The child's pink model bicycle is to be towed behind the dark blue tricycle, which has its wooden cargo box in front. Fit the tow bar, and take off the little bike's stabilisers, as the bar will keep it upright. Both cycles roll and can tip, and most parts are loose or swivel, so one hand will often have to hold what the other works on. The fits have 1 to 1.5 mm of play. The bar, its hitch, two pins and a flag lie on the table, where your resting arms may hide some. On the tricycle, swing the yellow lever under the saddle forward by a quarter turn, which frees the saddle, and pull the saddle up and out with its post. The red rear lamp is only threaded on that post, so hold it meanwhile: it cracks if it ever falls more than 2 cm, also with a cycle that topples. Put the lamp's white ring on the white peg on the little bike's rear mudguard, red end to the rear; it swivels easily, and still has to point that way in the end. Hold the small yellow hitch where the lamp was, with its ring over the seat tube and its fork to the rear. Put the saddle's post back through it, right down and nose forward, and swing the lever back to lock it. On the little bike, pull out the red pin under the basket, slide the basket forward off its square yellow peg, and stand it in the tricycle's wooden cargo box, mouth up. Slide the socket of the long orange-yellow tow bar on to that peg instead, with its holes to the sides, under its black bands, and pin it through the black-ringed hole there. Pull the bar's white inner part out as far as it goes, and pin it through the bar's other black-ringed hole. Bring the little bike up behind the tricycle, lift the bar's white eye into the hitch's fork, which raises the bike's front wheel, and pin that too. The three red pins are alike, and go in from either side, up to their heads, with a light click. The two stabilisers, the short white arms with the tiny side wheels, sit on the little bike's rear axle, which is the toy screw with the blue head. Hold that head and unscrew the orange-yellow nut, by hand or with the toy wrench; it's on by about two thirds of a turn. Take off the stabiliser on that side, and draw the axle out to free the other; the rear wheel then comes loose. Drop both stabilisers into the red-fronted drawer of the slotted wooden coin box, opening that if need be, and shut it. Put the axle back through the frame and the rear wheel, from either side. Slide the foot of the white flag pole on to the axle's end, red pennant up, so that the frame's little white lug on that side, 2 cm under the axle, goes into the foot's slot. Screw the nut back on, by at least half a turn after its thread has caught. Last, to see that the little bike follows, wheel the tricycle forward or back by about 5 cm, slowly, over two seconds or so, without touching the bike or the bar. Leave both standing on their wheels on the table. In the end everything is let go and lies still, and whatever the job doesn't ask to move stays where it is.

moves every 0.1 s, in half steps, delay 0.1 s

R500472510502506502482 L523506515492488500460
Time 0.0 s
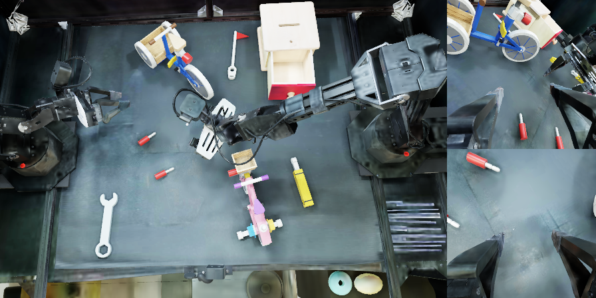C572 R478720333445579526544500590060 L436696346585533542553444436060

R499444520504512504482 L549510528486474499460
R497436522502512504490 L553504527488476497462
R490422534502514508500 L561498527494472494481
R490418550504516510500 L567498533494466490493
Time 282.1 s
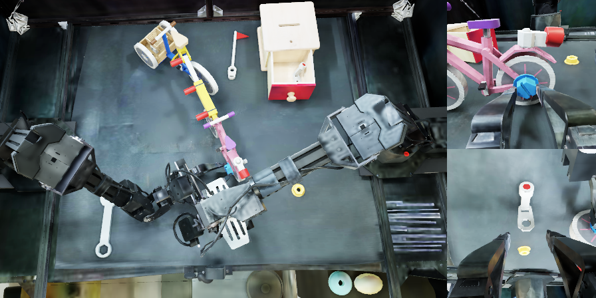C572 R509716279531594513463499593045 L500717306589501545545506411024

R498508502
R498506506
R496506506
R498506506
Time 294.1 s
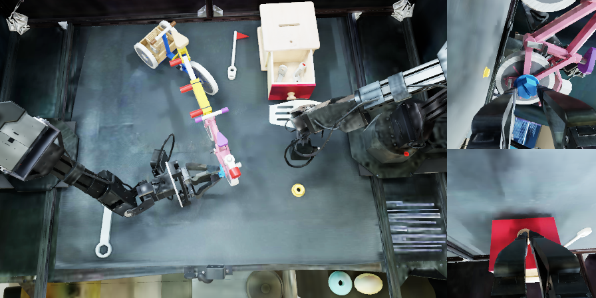C572 R542715349499587550400499500000 L495704301593505538491407535023

R502504494 L504486500
R502504496 L502488500
R500502494 L502488500
L502488500
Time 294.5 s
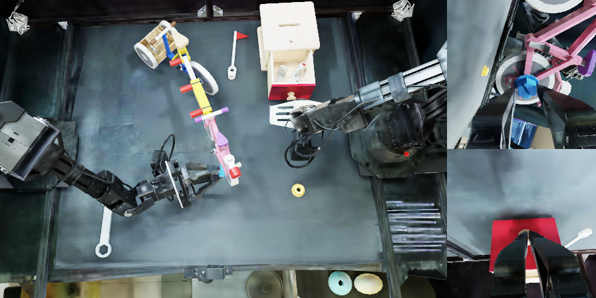C572 R542716349499587550400499499000 L495704301593505538490408537023

L504488500
L502492500
L502494500
L502494500
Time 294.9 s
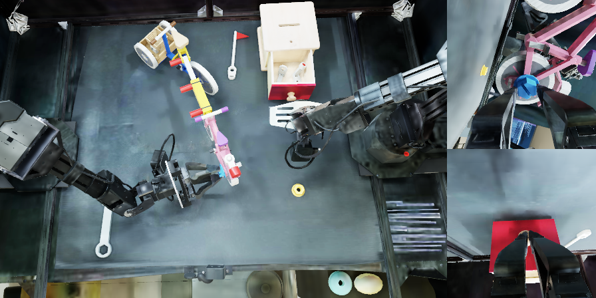C572 R542716348499587550400499499000 L495703301593504537489408537023

L502496500
L502496498
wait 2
R501500528
R499500554
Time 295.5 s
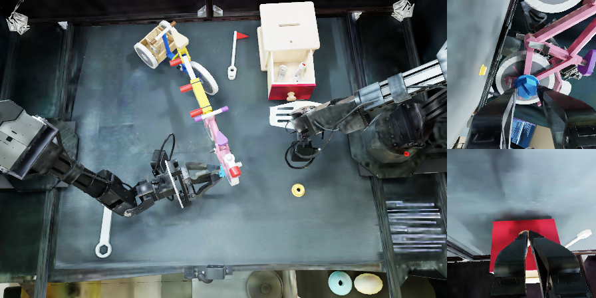C572 R542716348499587550400500499000 L495703301593504537489408537023

R502502578
R504502584502502498500
R504500584
R504502582
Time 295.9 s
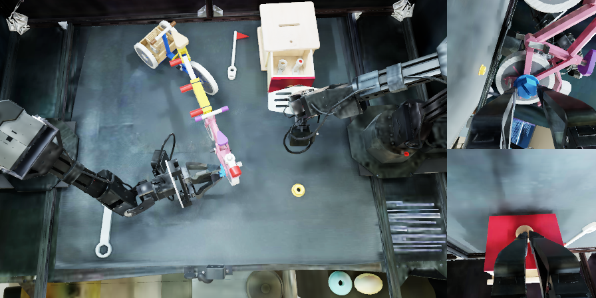C572 R542716360499587550400500498000 L495703301593504537489408537023

R503500558
R500498552
R496496548
R496496552
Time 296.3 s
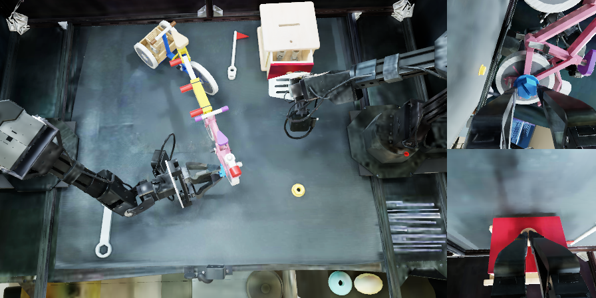C572 R543717369500587550400501498000 L495703301593504537489408537023

R496496542
R494496536
R494494532
R495492530
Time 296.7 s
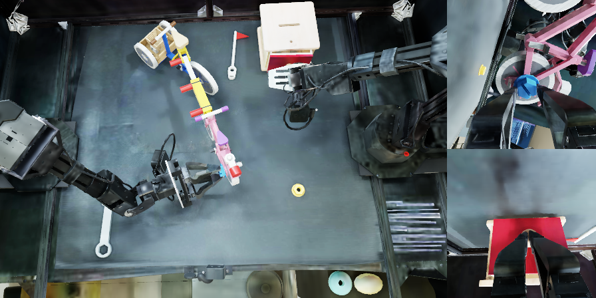C572 R543717375500587550400501499000 L495703301593504537489408537023

R495494526
R495494526
R495494526
R495494528
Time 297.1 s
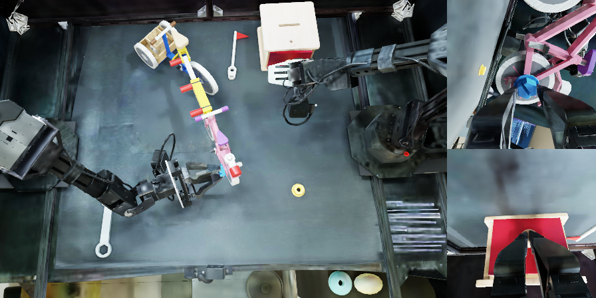C572 R543717378500587550400501499000 L495703301593504537489408537023

R495494526
R495492520
R495494514
R495494512
